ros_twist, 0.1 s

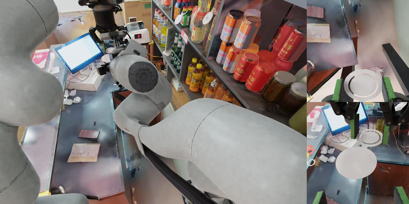R 456 14 756, 88 18 -44, 20 -98 0, 83. L 571 14 758, -1 -1 -100, -18 -98 1, 51. Camera -129 6 1144, 65 -18 -74, -26 -97 0

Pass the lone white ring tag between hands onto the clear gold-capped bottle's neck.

right_twist: {linear: {x: 0.000, y: 0.000, z: 0.000}, angular: {x: 0.00, y: 0.00, z: 0.00}}
right_gripper: {position: 0.082}
left_twist: {linear: {x: 0.002, y: 0.003, z: -0.001}, angular: {x: 0.00, y: 0.00, z: 0.00}}
left_gripper: {position: 0.035}
